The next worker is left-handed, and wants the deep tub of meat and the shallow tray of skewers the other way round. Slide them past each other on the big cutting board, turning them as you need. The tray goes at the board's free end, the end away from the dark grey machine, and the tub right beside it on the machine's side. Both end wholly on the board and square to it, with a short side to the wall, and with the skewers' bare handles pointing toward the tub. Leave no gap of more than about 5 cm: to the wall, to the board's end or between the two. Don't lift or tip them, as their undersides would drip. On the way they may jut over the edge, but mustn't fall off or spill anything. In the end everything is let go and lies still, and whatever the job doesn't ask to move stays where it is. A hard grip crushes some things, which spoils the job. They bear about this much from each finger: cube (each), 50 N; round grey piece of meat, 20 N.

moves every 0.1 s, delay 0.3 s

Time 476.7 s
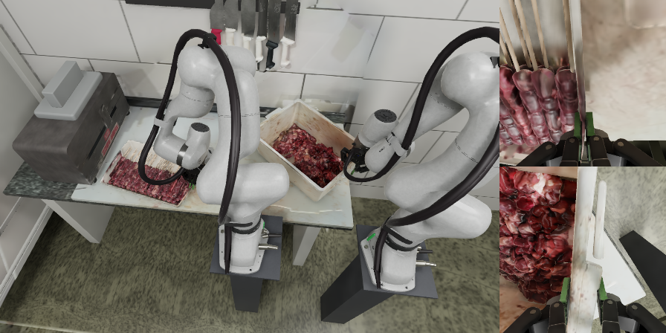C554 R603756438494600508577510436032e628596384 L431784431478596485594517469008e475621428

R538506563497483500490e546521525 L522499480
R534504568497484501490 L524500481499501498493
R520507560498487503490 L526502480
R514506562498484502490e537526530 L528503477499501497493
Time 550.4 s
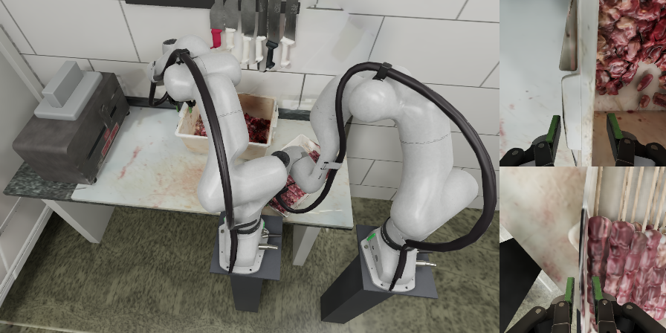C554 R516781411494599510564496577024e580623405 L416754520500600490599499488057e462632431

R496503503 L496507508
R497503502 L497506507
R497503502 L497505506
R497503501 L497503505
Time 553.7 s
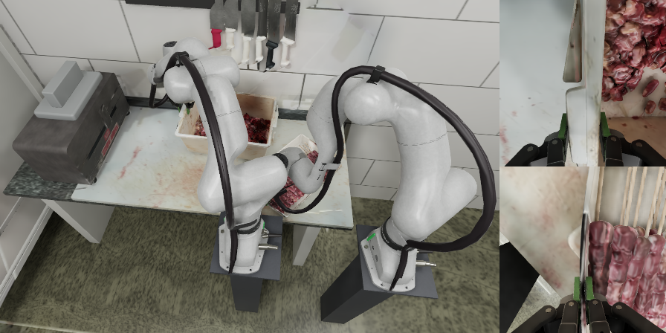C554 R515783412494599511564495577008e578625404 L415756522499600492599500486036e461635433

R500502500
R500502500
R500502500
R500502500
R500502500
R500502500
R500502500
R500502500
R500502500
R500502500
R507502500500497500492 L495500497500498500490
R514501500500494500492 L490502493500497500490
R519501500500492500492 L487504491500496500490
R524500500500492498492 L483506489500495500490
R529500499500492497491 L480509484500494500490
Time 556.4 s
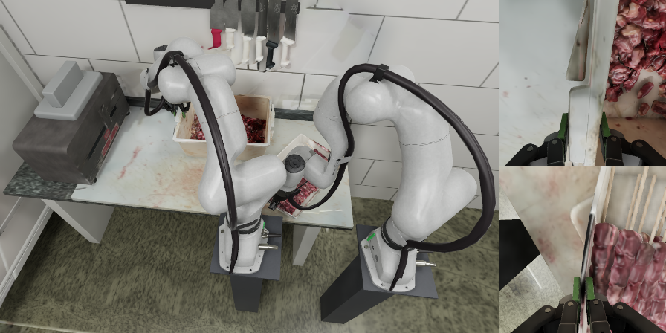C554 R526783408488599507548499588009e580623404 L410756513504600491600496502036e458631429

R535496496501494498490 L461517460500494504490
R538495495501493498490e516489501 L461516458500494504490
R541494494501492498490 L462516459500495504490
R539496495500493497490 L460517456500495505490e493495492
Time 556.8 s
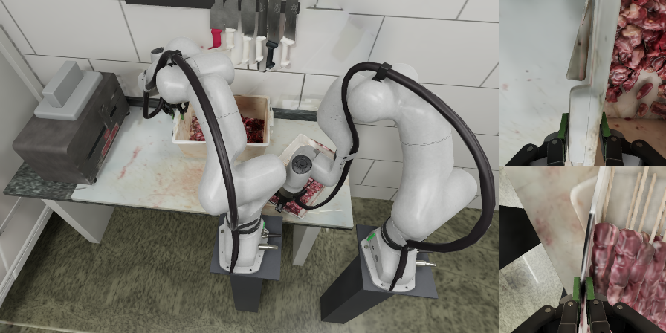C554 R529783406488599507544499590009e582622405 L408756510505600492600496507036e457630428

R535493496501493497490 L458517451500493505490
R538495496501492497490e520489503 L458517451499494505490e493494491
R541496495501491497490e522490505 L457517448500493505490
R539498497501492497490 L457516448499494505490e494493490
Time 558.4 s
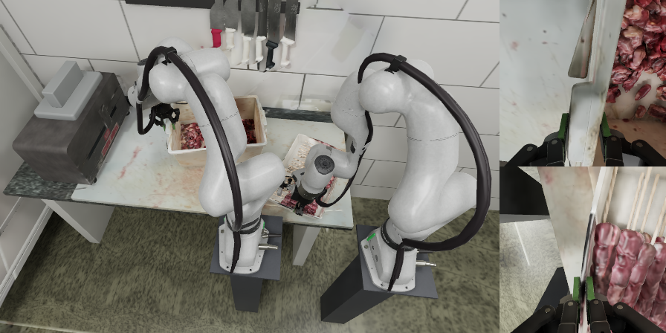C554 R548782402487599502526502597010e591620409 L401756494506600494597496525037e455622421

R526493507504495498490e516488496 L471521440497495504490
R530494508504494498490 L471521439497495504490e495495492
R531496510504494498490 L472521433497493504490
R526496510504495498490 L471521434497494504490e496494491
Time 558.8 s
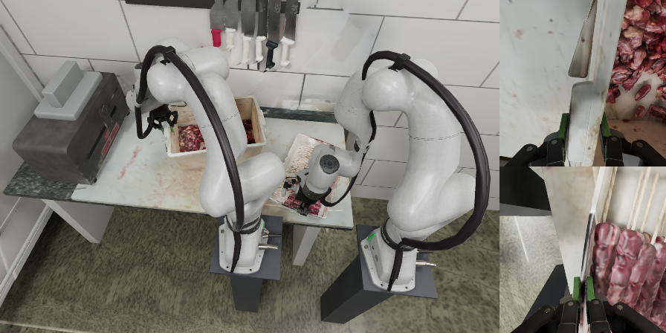C554 R551782402486599501523502597010e593620410 L400756490506600494596496529037e455621419

R521493510505496498490 L472523436497495504490
R520494511505496498490 L472525433497494505490e495496492
R518494511505496498490 L472525435498495505490e496496492
R516494511505496498491 L473527440497496505490e495499496
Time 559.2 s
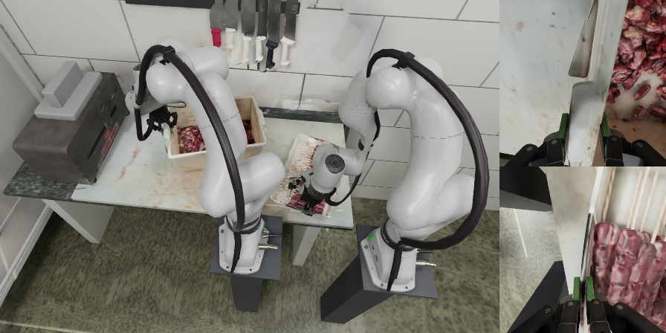C554 R556782402486599500521503598009e595620411 L400756488507600494595495532037e455619418

R520491513505496498491 L474529434497495505490
R519493513505496498491 L474528437497496504490e495500496
R518495513505496498491 L474527439497496504490e495499496
R520496514505495498491 L477525438496496503490
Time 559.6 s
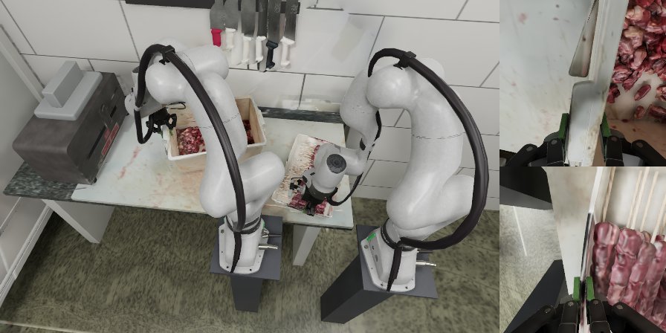C554 R557782402487599500519503598009e596620411 L399757484507600495593496536037e455618416

R523493516505495499491 L479527434497495504490e496498495
R522495516505495499491 L479527435497495504490e497498495
R520494516505496498491 L478529436497496504490e496499496
R515496516506497498491 L478527438497497504490
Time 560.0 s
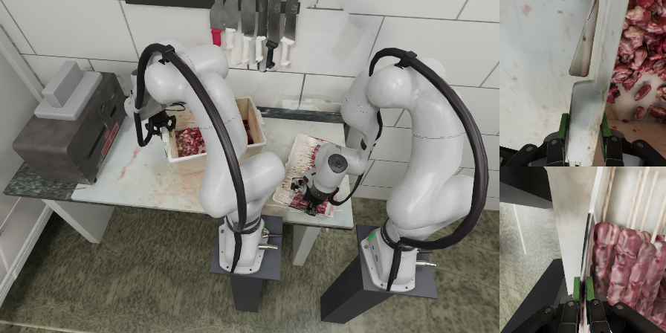C554 R559782402487599499518503598009e597620411 L399756482507600495592496538037e455617415

R516498517506496499491 L482525437496497503490
R519499520506495499491 L487524439496497503490
R523498522506494499491 L489527436496495503490e497498495
R524500524506494499491 L494526430496493503490
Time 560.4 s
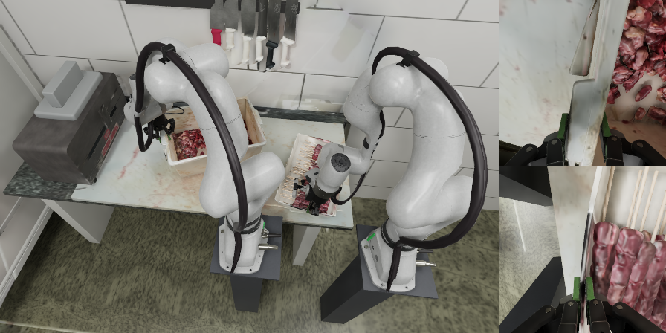C554 R561782402487599499517504599009e599620412 L399757476506600496590496543037e456615413

R526499526506493498491e520495502 L498526429495493502490
R529499529506492498491e522495503 L503524431495493501490
R529499531506493498490 L508526428495491501490
R525496529506495498490 L507524434495493501490e503494494
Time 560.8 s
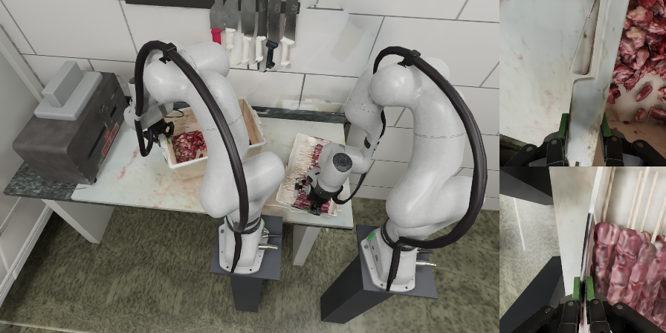C554 R563782402486599498513504599009e600620412 L399757471506600496589497546037e457613411

R526496532507493498490e518492498 L512524431495492501490
R528498535507492498490e520494500 L516526429495491501490e506492493
R523499533507494499490 L516526430496492501490
R518497530507496499490 L513525435495493501490e505494495
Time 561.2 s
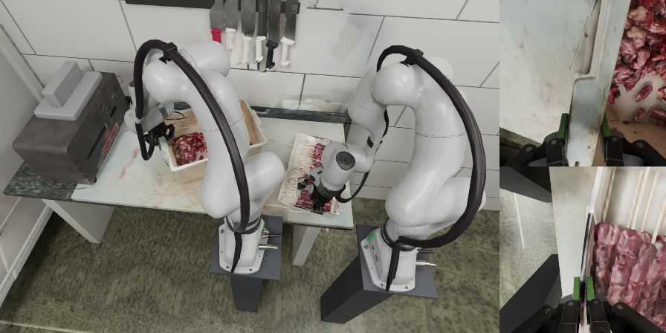C554 R566782403487599497510504599009e602620413 L400757468506600496587497550037e457611410

R518499532507495499491e515495500 L519527431496491501490e507492494
R517500532507495499491e515497501 L518526437495493500490
R518500535507495499491 L522524439495493500490e507494496
R519502537507495499490 L528524436495491500490e510492495
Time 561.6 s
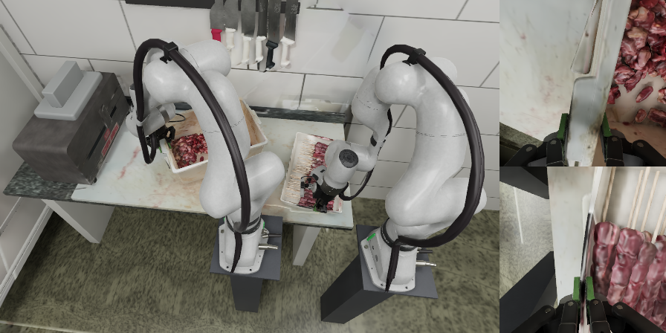C554 R569782404487599496508505600009e604620414 L401757463505600497584498555038e458610408

R519503539507495499490 L534522436495490499490e512490494
R516502537507495499491 L532521438495491499490
R516504539508495499491 L538521436495489499490e514489492
R515502538508495499491e514499502 L538523437496490500490e514490493
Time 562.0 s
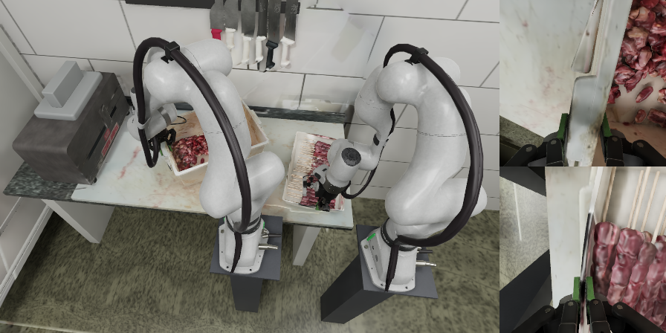C554 R571782406487599496505505600009e605620414 L403757460505600497582498557038e460608406

R517504541508495499491e515501504 L542522440495490499490
R517501543508495499490 L543522447496490499490e513492496
R517501545508496499490 L550522445496489499490e516490495
R515500543508496499490 L547523449496490498490e514493497
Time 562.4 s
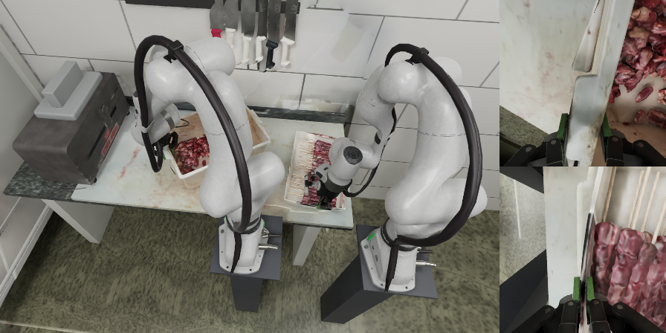C554 R573782407486599495503505600009e607620415 L406757455505600497578498563038e461606404

R511498539508497499491 L545521451496491499490e515492497
R511500541508497499491 L549520453496490498490e515492496
R511500543508496499491 L556523452496488498490
R511497541508497499491 L552522455496490498490e515493498
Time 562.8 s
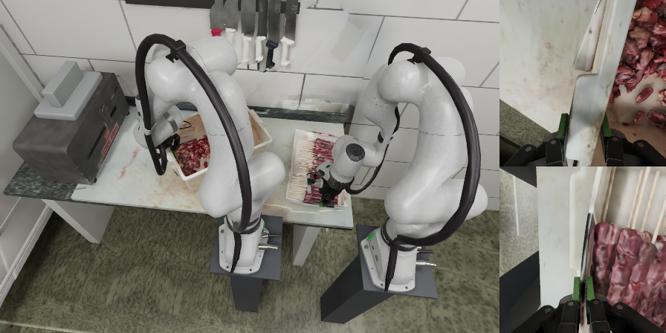C554 R575782410487599495501505600009e608620415 L409757452505600497575498566038e463604403

R509495539508497499491 L552520456496490499490e516492497
R509497541508497499491 L560521456497488499490e519491496
R506498539508497499491 L559522456497489499490
R507500541508496500491e508499501 L563521459496489498490
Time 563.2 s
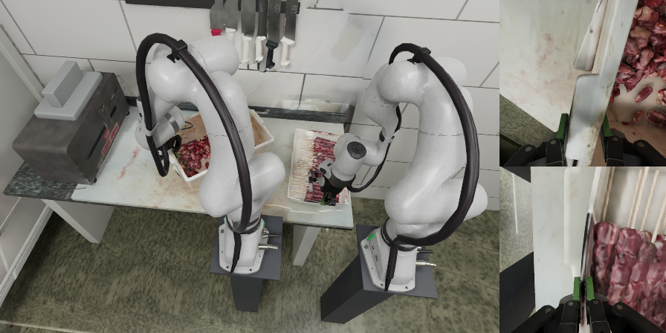C554 R577782412487599495501506600009e609620415 L411757450505600497573498568039e464603402

R505502539508496500491e508500501 L558524463497490498490e515496501
R503503538508496500491 L558525463497490499490e514496503
R504503541508496500491 L562522466496490498490
R505502544509496499491 L564522470496490498490e517496504
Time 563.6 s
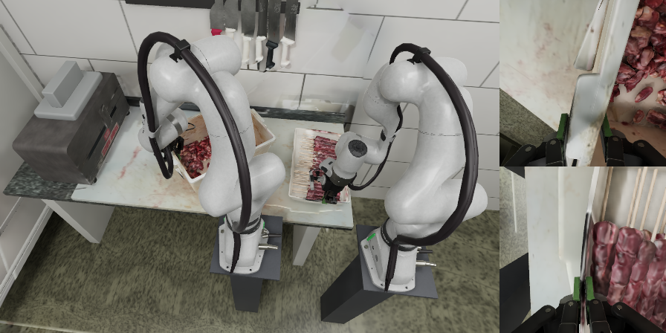C554 R578782414487599494500506600009e609621416 L415757447504600498568499573039e466602401

R505502544509496499491 L562521471496491498490e517496503
R506500544509497499491 L558518475496493497490
R505502544509497499491 L558520478496493497490e515499507
R504501543509497499491 L561522479496493497490e515500509
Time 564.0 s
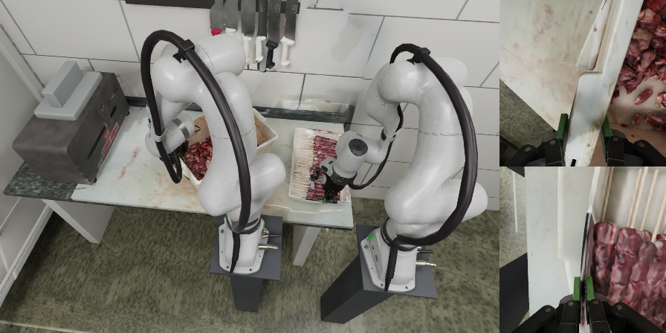C554 R579782415487599494499506600009e609621416 L421757444505600498563499578039e468600399

R503500543509497499491 L561524480496493497490e514501512
R503500542509497499491 L562523481497493498490
R502498541509497499491 L560526482496494498490e513503514
R502499541509497499491 L561524484497494498490e514502513
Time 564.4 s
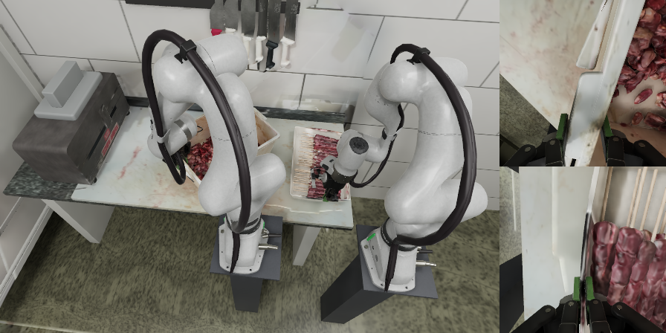C554 R580782416487599494498506600009e610621416 L424757442505600498560498580040e469599398

R501498541509497499491 L560524485496495498490e514503515
R501498540509497499491 L560523486497495498490
R500499540509498500491 L557520487496496498490e514502513
R500499538509498500491 L554520488496497498490e514502513
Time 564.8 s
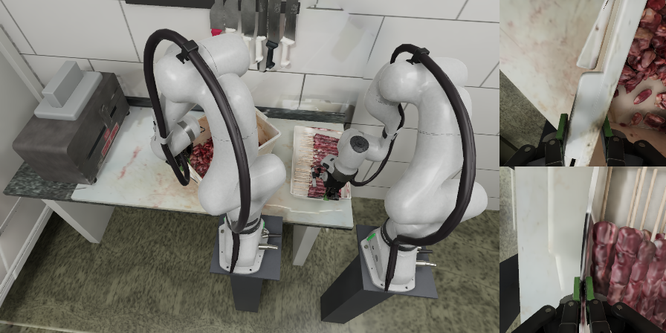C554 R581782418487599494498506600009e610621416 L427757441505600499557498582040e470599397

R499501538509498500491 L549517489496499497490e512503515
R499500538509498500491 L547518490496499498490
R499500538509498500491 L545519491496500498490e510504516
R500500500500500500491 L500500500500500500490
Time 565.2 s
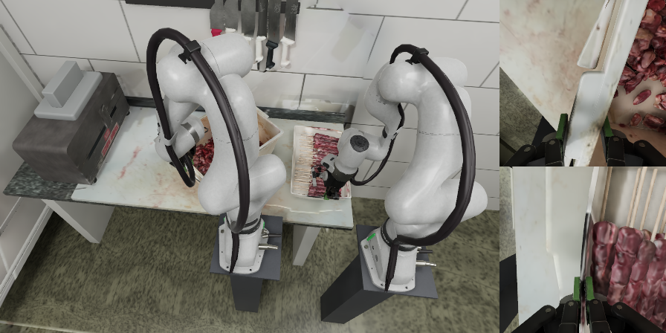C554 R581782418487599494498506600009e609621416 L430757440506600499554498584040e471598396

L500500500
hold
hold
hold
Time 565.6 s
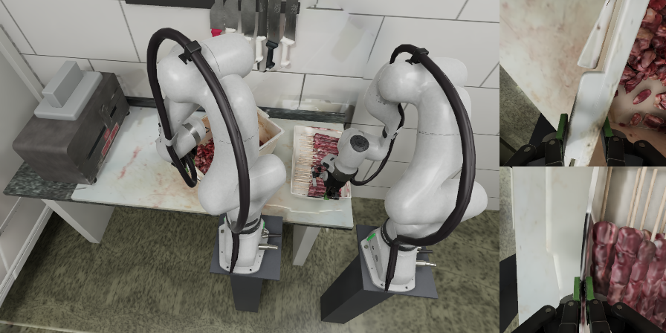C554 R581782418487599494498506600009e609621416 L431757440506600499553498585040e472598395

hold
hold
hold
hold
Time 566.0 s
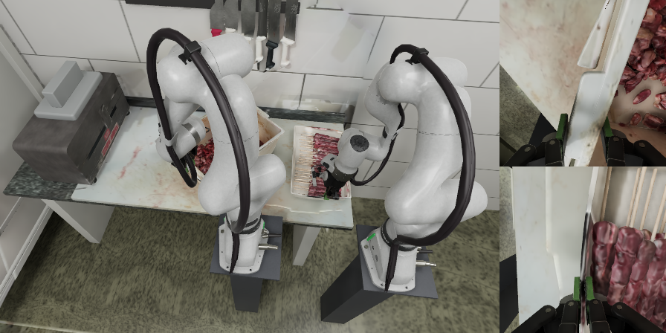C554 R581782418487599493498506600008e609621416 L431757440506600499553498585040e472598395

hold
hold
R500500500501500500514
R500500500501500500510
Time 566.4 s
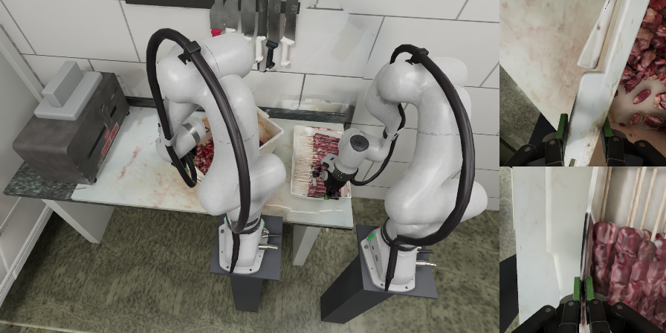C554 R581782418487599493498506600008e610621416 L431757440506600499553498585040e471598395

R500500500501500500510
hold
R499499504
R499499504
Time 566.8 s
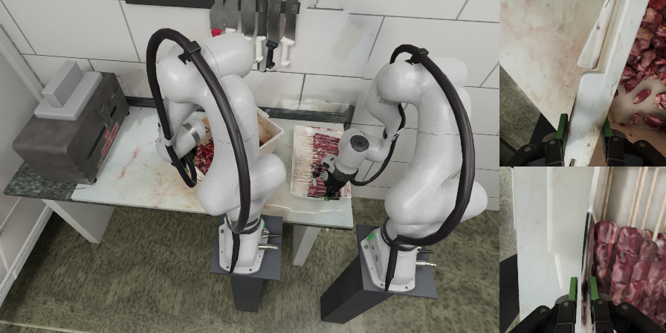C554 R581782417487599493498507600018e610622417 L431757440506600499554498584040e471598395

R499498504
R498498503
R497498502
R497498501
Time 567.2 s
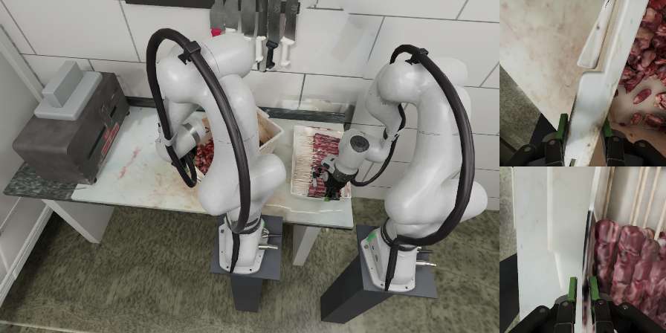C554 R582783418488599493498507600018e610622417 L431757440506600499554498584040e471598395

R498497501
R499499501505501500500
R500500502511502499500
R501501500514503499500
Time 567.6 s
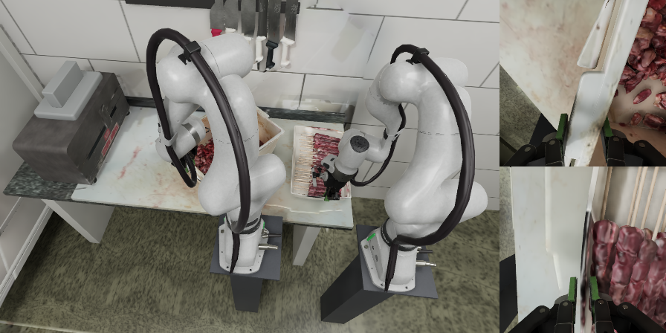C554 R581783418487599494498506600018e611621417 L431757440506600499554498584040e471598395

R503501499516503499500
R504500499512502500500e524493495
R503499499507502500500e516496497
R503499499503502501500
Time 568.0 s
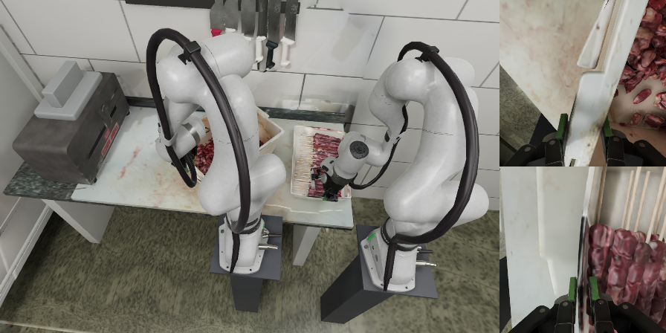C554 R580783419488599506499494600018e615620416 L431757440506600499554498584040e471598395

R502499500
hold
hold
hold
